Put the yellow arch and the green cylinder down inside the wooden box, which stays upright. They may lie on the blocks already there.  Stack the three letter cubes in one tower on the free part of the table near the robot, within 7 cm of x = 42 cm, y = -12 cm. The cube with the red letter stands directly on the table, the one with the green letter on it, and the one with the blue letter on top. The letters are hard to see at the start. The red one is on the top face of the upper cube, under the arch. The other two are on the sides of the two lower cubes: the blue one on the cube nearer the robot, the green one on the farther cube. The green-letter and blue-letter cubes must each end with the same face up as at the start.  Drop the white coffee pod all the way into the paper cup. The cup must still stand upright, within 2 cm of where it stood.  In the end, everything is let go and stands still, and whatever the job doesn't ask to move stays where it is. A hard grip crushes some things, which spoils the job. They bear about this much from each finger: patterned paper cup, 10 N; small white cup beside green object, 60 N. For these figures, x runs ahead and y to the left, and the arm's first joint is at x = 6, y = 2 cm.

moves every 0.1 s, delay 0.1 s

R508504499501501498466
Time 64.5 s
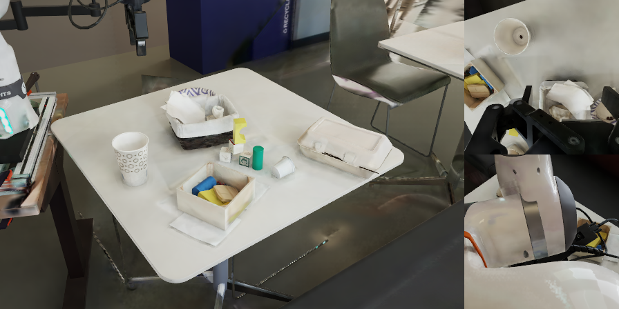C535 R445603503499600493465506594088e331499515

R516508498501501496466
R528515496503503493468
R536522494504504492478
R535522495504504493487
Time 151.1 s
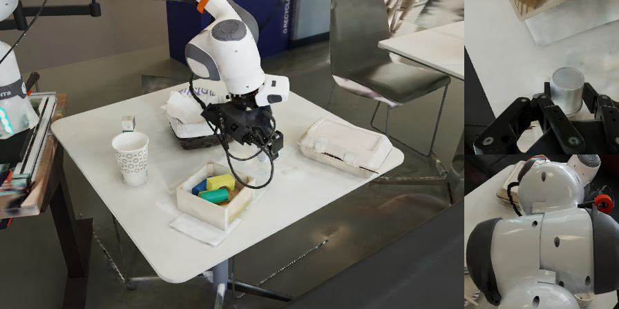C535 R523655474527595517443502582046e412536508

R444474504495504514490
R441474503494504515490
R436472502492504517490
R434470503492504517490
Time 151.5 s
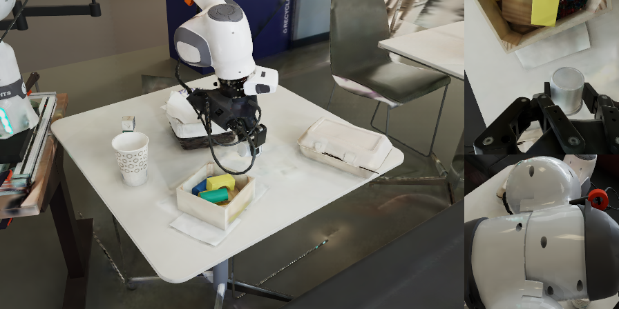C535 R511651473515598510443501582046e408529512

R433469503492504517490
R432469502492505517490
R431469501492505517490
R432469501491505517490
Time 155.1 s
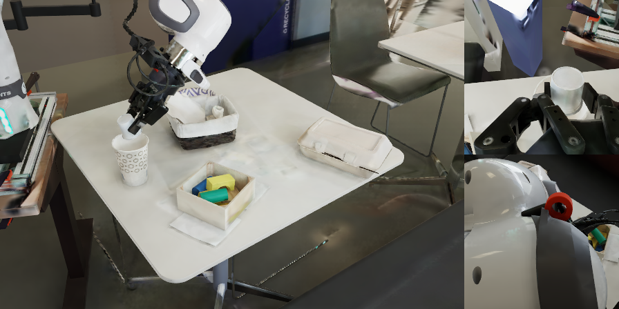C535 R440635470438570466452500588046e393514527

R498500500
R497502500
R497502500
R497502500
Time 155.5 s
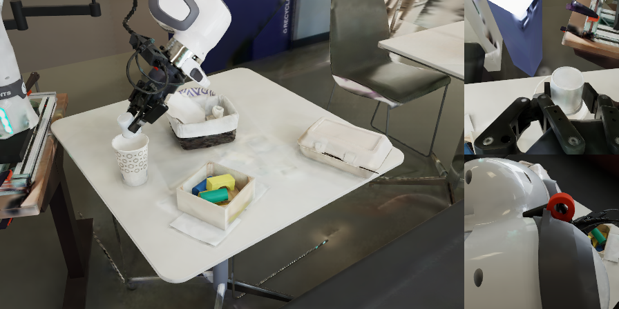C535 R440634470438571466452500588046e393514527

R498502500
R500501500
hold
hold
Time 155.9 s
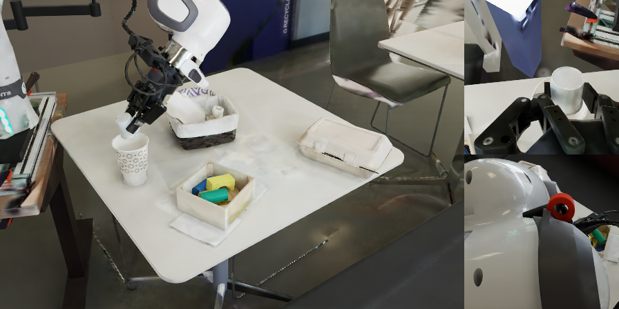C535 R439634470438570466452500588046e393513527

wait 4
R500507499
R500513499
R499518499
R500521499
R501517499500500501525
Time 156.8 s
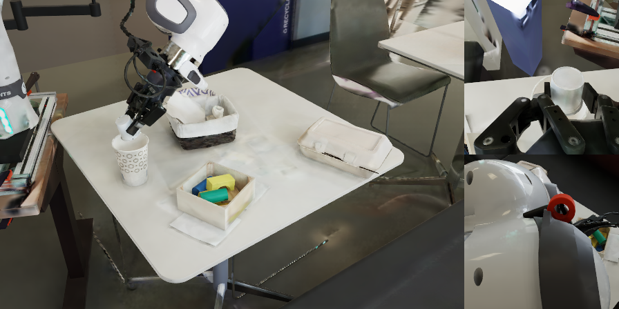C535 R439636470439571466451500587046e393513527

R502513499500500501525
R503510500500501501525
R504508500500501500519
R504507501500501500510
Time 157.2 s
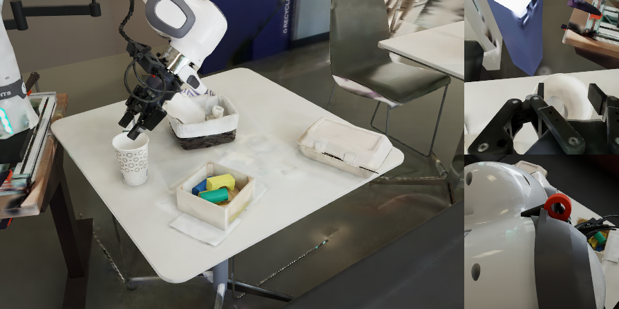C535 R438638470438571465451500587065e394514527

R504507501
R503507501
R503506501
R503504500
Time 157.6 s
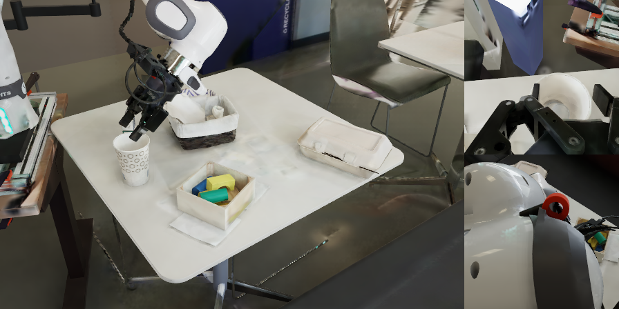C535 R438639470438570465450500587071e394515527

R503501500
R503499500
R502498500
R501498501
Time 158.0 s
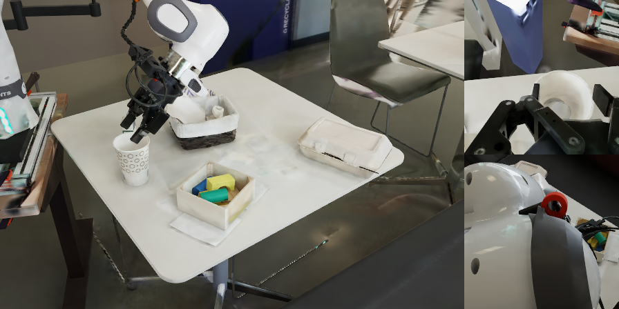C535 R439640470438571466451500587071e395516527

R499489501
R498480501
R498468501503500496500
R497458502506500491500
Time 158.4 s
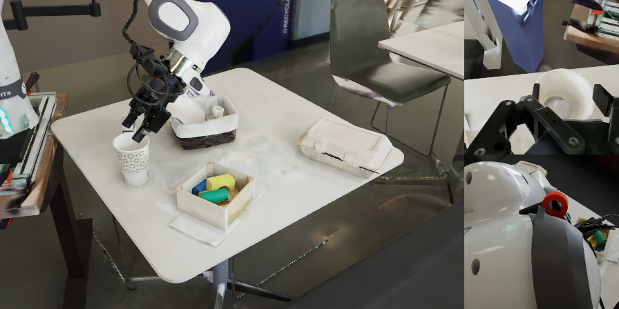C535 R441639470439571466452501588071e394515527

R495451501509500486500
R490448501511499484500
R485455502511498486500
R483465503509497488500
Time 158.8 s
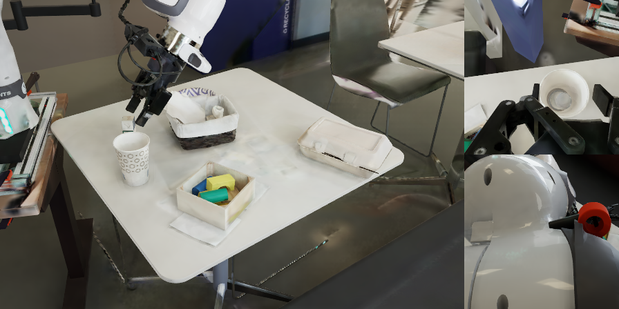C535 R444627470448581472454502589071e384508523

R484480504506496492500
R486492503504495496500
R488500502502495498500
R491504500501495500500
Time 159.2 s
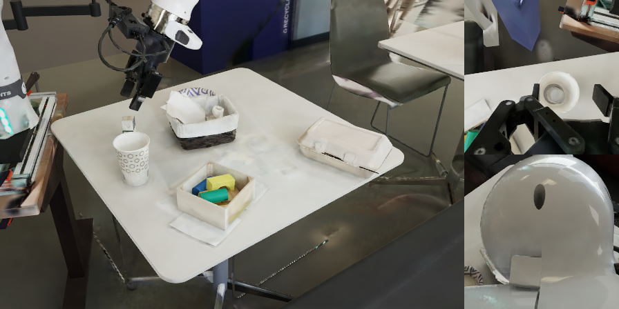C535 R442619470455586477456500590071e373503518

R492504499500495500500
R493503499500495500500
R494501500500496500500
R495499501501497499500
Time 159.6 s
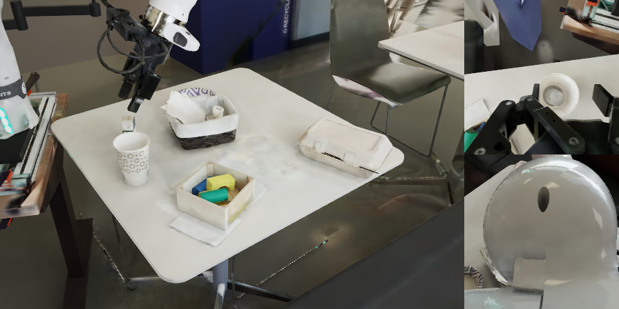C535 R441621470455586476453500588071e372502518

R497498501
R499498500
hold
hold
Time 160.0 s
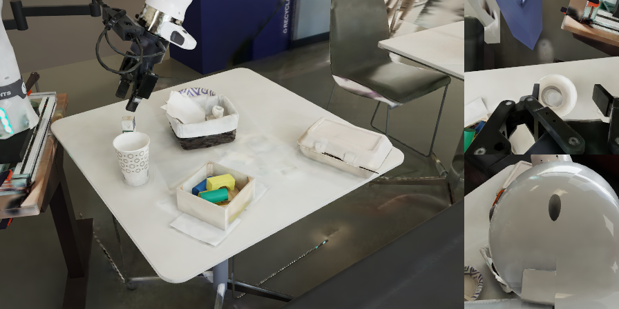C535 R440620471456587476451500587071e370502517

hold
hold
hold
hold
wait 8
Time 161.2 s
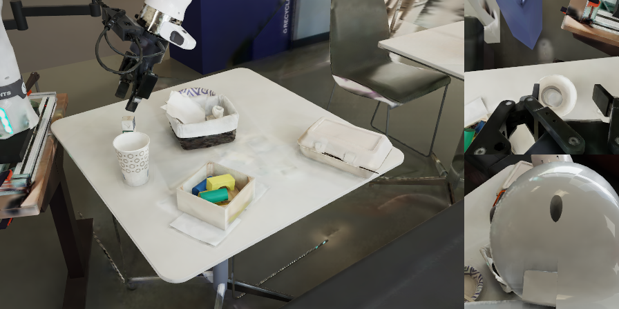C535 R440621470456587476451500587071e369502517

hold
hold
hold
hold
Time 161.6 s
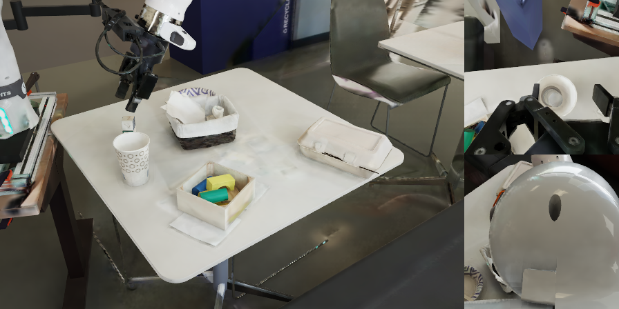C535 R440621470456587476451500587071e370502517

hold
hold
hold
hold
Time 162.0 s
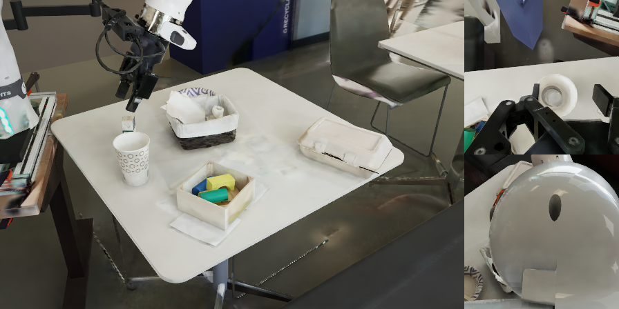C535 R440621470457587476451500587071e370502517

done
